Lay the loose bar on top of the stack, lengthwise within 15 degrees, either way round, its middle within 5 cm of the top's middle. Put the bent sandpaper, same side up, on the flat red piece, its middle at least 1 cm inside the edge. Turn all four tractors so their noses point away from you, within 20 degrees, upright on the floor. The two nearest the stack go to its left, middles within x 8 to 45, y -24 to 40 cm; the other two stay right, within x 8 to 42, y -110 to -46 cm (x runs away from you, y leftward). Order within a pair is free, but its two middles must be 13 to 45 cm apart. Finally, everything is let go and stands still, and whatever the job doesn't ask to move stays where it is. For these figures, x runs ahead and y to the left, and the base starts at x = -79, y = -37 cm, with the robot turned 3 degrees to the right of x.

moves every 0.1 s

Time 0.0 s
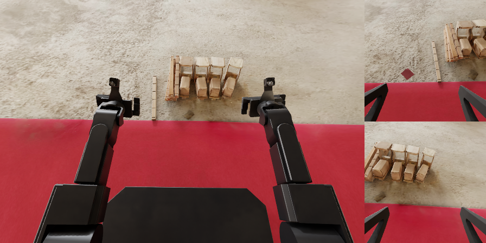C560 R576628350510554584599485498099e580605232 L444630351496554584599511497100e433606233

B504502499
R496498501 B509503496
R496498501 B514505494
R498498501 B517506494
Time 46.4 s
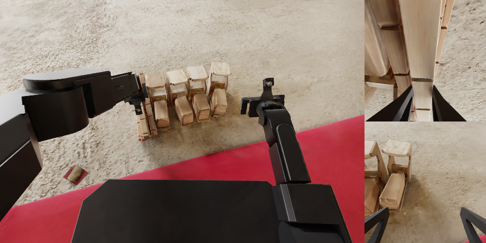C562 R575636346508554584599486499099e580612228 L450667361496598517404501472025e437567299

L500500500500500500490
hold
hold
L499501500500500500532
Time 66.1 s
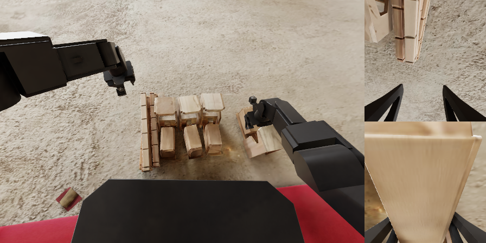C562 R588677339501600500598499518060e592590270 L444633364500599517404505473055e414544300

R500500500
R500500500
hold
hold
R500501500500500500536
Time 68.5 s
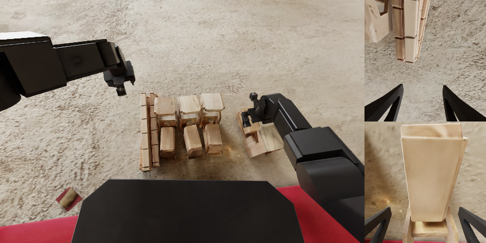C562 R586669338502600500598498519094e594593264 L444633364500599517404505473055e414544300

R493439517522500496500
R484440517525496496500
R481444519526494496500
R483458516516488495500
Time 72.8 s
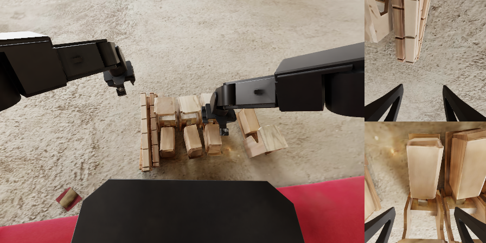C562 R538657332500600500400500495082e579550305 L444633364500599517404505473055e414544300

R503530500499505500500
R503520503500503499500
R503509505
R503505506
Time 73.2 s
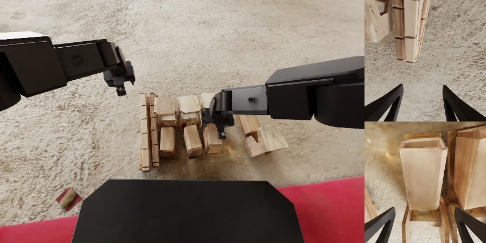C562 R538663332500600499400500498082e577556304 L444633364500599517404505473055e414544300

R502504502
R502504501
R501504501
R501504501
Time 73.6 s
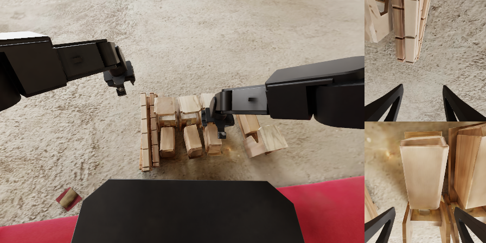C562 R539663332500600500400500498082e577556304 L444633364500599517404505473055e414544300

R501503500
R501503500
R500502500
hold
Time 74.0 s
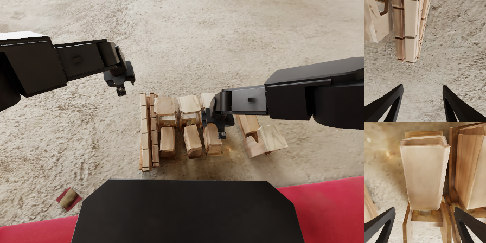C562 R539663332500600500400500499082e577557303 L444633364500599517404505473055e414544300

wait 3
R500505500
R500509499
R501517499
R502522499501499499500
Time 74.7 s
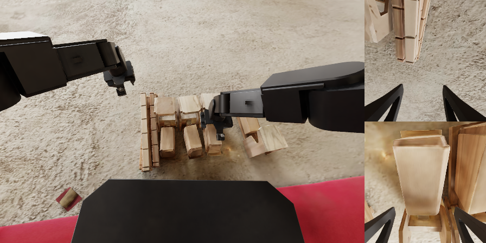C562 R538666332499600499400499498082e575558303 L444633364500599517404505473055e414544300

R503524500
R503523500
R505519502
R506516502
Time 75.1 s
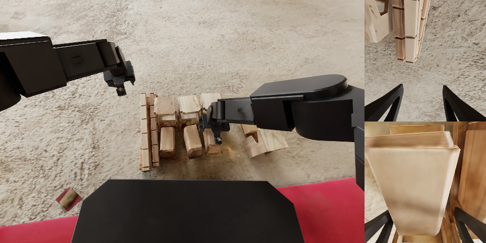C562 R537675332499600500400499498082e570565301 L444633364500599517404505473055e414544300

R506509502
R505504501e502506497
R503501501
R501502499
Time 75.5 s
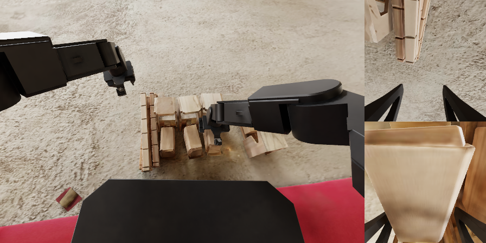C562 R538677332500600501400500497082e569567300 L444633364500599517404505473055e414544300

R503501500
R504501501
R502500501
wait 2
R500500500500500500460
R499500501500500500460
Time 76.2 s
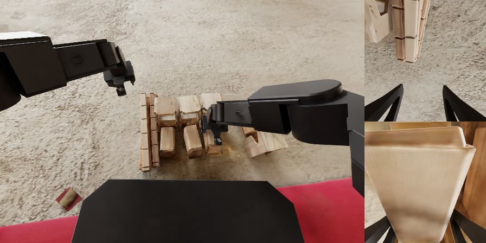C562 R538677332501600501400501497063e569567300 L444633364500599517404505473055e414544300

R499500501500500500460
R499501500500500501460
R500501500500500501460
R499501500500500501460
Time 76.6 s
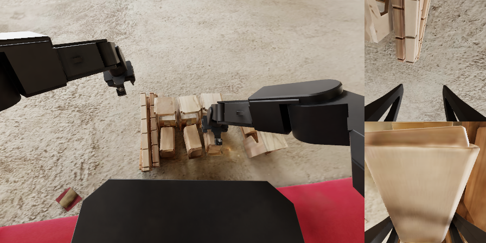C562 R538677332501600501400501497060e570567300 L444633364500599517404505473055e414544300

R500500500
R501499500
R505496500
R509494499
R511484500
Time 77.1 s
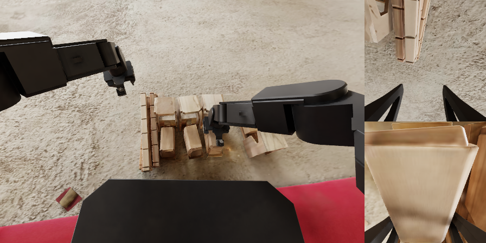C562 R540676330500600499400500497060e573565300 L444633364500599517404505473055e414544300

R511474504
R507459509502500501490
R503449511
R499441509502504502490
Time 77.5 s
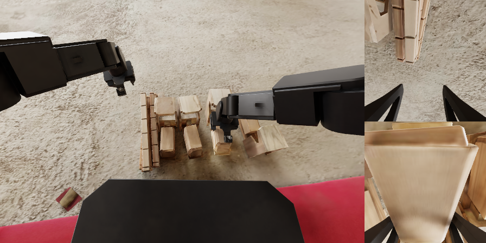C562 R546663329503600498400503502060e583557301 L444633364500599517404505473055e414544300

R497438506502509502490
R495437506503515503490
R495435506502521504490
R495436507503526504490
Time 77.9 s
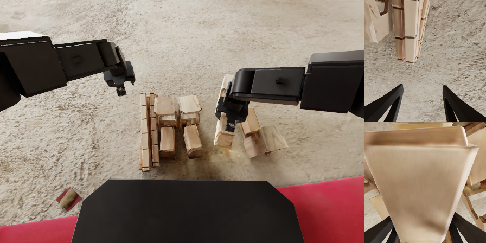C562 R548641329503600496405504532060e594549300 L444633364500599517404505473055e414544300

R495438509504530503490
R492449508504532504490
R491460503503533505490
R494476502501535504490
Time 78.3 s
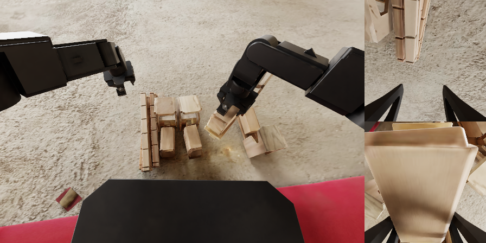C562 R544623327498600498426500568060e602554294 L444633364500599517404505473055e414544300

R508479511501541498490
R512483516501547497490e517468503
R523488513501542492490e518474499
R517496506502534495490
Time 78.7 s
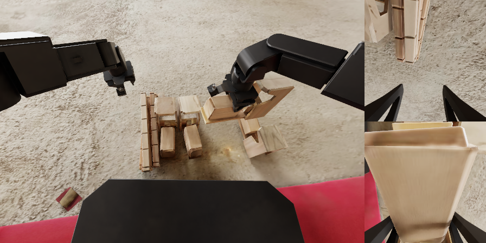C562 R548620332501600499482501598060e606548294 L444633364500599517404505473055e414544300

R502497498501530500490
R495498494500530502490
R494496496501531502490e507501495
R495493498501531502490e506496497
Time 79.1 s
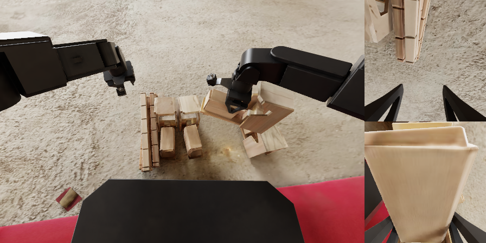C562 R547621331500600498534502594060e610551290 L444633364500599517404505473055e414544300

R501492499502530499490
R498492501502531500490
R494495497501530502490
R493502496500530502490e496504502
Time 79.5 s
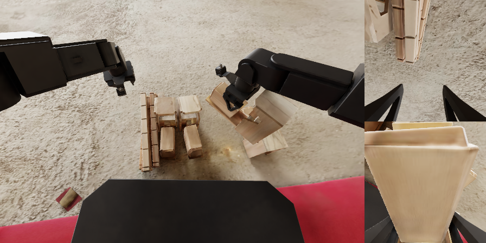C562 R550621331501600498577500564060e611554288 L444633364500599517404505473055e414544300

R492506498501531502490e493502505
R494514500502526499490
R490522500501522501490
R490538498500517502490
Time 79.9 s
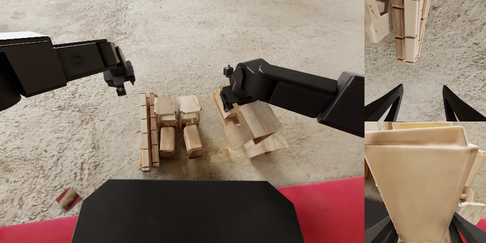C562 R548629331501600500596499529060e607559288 L444633364500599517404505473055e414544300

R495551499500514501490
R501554501499510499490e481525497
R501553503499505499490e480522498
R501550506
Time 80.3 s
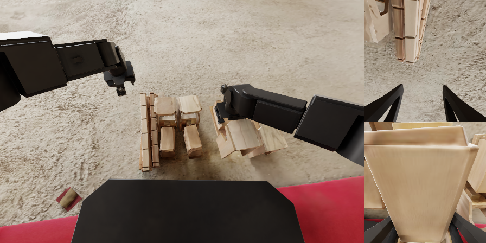C562 R548651330500600500598500519060e600570286 L444633364500599517404505473055e414544300

R500553502
R502547501
R502540502
R503528505
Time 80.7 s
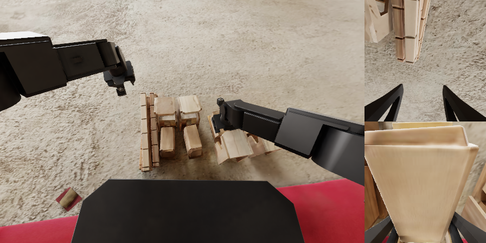C562 R549669329502600499598499519060e592577284 L444633364500599517404505473055e414544300

R500519504
R499510504
R497504503
R496500504
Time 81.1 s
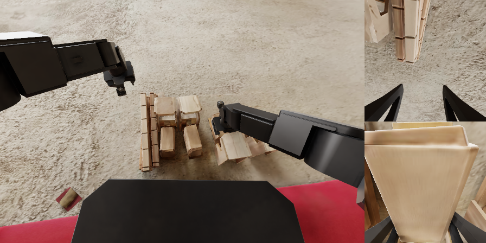C562 R550674329503600499598498517060e589579284 L444633364500599517404505473055e414544300

R495499504
R494498503
R495498503
R495498503
R496499503
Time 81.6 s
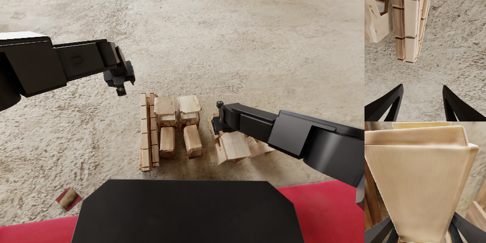C562 R549674330502600499598498518060e589579284 L444633364500599517404505473055e414544300

R497499503
R499499503
R500499503
R501499503
R501502503
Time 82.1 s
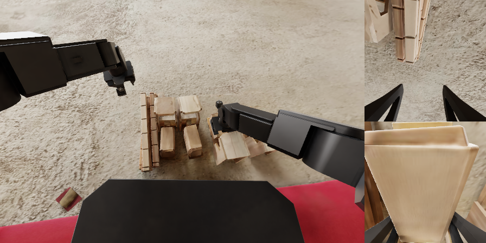C562 R548674330501600499598499518060e588579284 L444633364500599517404505473055e414544300

R500504503
R501506502
R499506500
R500506500
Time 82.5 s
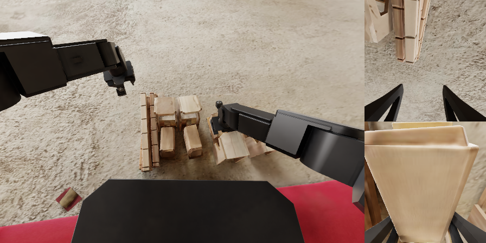C562 R548675331501600499598499518060e587580285 L444633364500599517404505473055e414544300

R500506499
R500506498
R500507498
R500508497
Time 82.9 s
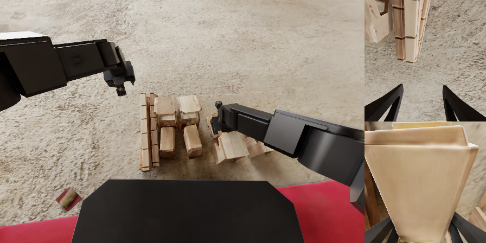C562 R548676331501600500598499518060e586580285 L444633364500599517404505473055e414544300

R500508496
R500508496
R500500500500500500490
hold
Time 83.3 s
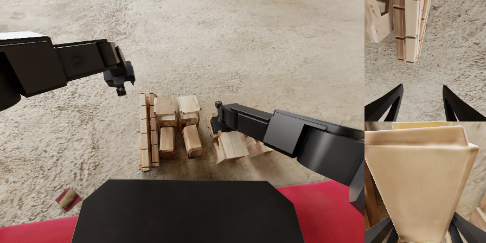C561 R547674335501600500598499517060e584577288 L443630368500599517404505474055e413541304

hold
hold
R500501500500500500536
R500501500500500500536
R500501499500500500531
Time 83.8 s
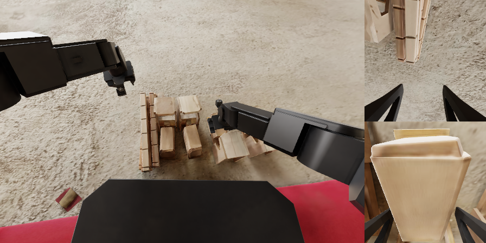C562 R548675333501600501598499518089e586579286 L444633364500599517404505473055e414544300

R500505495499499500510
R500506493
R501505494
R501504496
R500503497
R500503497
R500503497
R500503497
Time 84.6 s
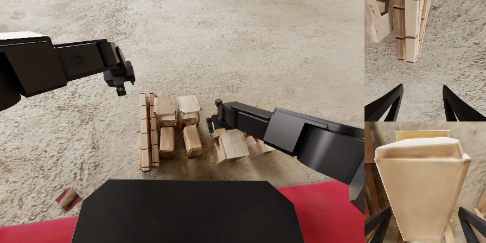C562 R548675333500600501598499518094e586579286 L444633364500599517404505473055e414544300

R500502498
hold
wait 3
R500496500 L506501497
R500490500 L512501494
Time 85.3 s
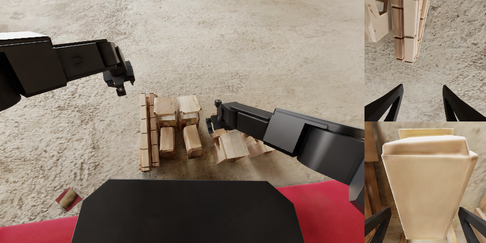C562 R546675332500600500598500518094e587579285 L444633363499599517404503472055e414544300

R500476502503500501500 L528501487498503499500
R503465506506500500500 L541501482497504499500
R501453510512499501500 L556501478497505498500
R495443517519498502500 L566501474496506498500
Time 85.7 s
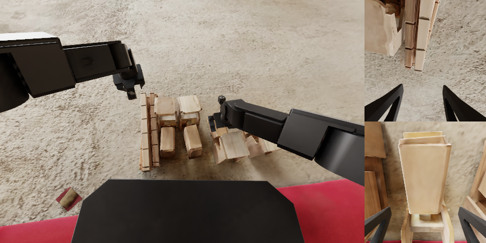C562 R548663331501600509599497516094e595576283 L456632357497599514404501472055e418545302

R493437522523497504500 L567503470496506498500
R495436524524497504500 L566504470496506498500
R504445520520498501500e524492490 L562505469495506498511
R511452516517499500500e522493490 L561503470495505498511
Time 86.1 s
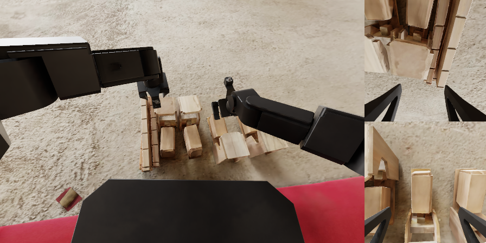C562 R548640340499593538598495517094e606572279 L479632347498600508403500477062e430549305

R525468507513501500500 L561502470496505498518
R538481497510500497500 L562503470496505498513
R553493487512501497500 L560509470495504498517
R560496483515500498500 L557514472496504498511
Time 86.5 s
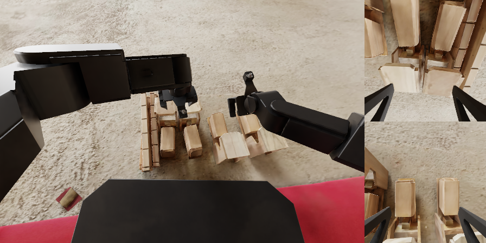C562 R564633338500584555598490515094e618568269 L501633336499600504402500482084e444553307

R561501477514501498500 L543523477496502499511
R557500480514501498500e534493449 L531528482496501500506
R538498485510500500500e522496462 L515527490
R528498490507501500500 L507522495
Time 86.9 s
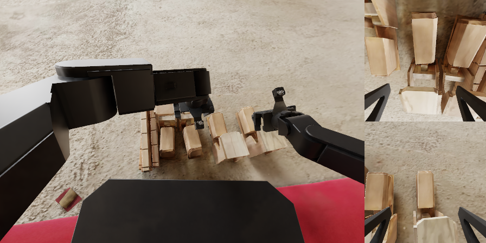C561 R582631333502573568598486512094e629563255 L511638334501600501401501484092e453556310

R512497498505500500500 L500514497
R505497501 L499508497
L502504497
L502504497
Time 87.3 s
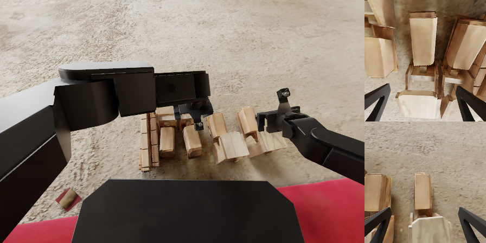C561 R583630333501571570598486512094e630562253 L511640334500600500401500484092e454557309

R502500501 L502504497
R502500502 L502504497
R502500501 L502504497
R502500501 L502503498
hold
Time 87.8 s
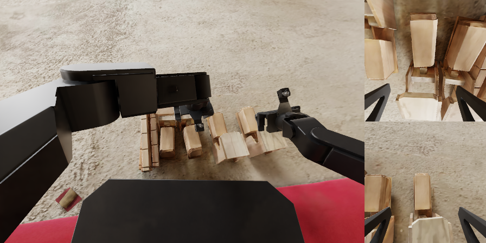C561 R583630333501571570598486512094e630562253 L511640334500600500401500484092e454558309

R502501501
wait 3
L500505500
L500509500
L499519498
L499526498
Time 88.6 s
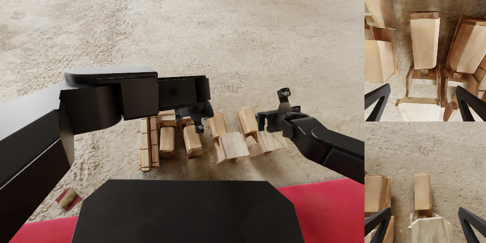C561 R583630333501571570598486512094e630562253 L512645334501600500401501485092e456560308

L499535496
L499539497
L497540498499497501500
L495538500500497501500
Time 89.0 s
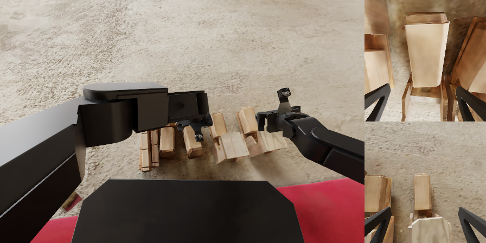C561 R583630333501571570598486512094e630562253 L514660332502600500401502484092e462567304

L493533503500498502500
L493530503
L494524505
L494520504
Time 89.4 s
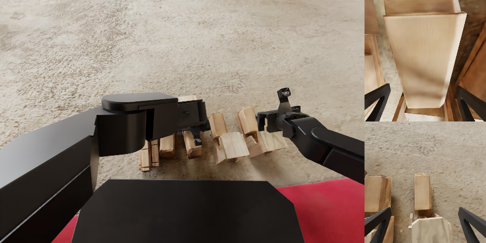C562 R585633330501571570598486513094e632565250 L515673329502600500401502484092e471573296

L493514504
L494509503
L496504502
L498502500
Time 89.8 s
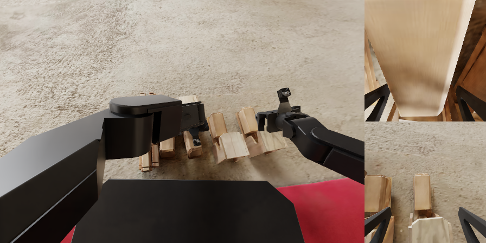C562 R585633330501571570598486513094e632565250 L513676330500600500402500482092e474574295

L499501500
hold
hold
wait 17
L500501500500500500460
